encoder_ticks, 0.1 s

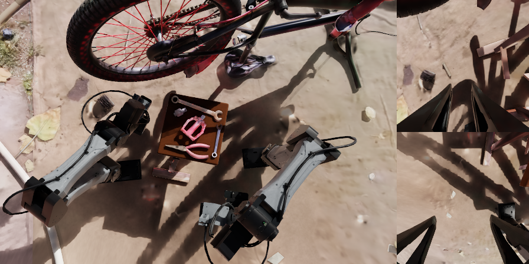R joints 131 86 94 -88 0 54, -181 -100 348, -13 14 -98, 96 -21 -16, 97. L joints -41 59 33 -38 -13 -3, 202 184 187, 47 -11 -88, -53 -83 -18, 36. Camera -46 -21 1158, 16 -2 -99, -10 -100 0
3538,3021,3121,1047,2047,2661,97,1583,2715,2424,1613,1902,2015,36

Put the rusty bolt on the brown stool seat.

3538,3021,3121,1047,2047,2661,98,1632,2682,2295,1748,1872,1996,35
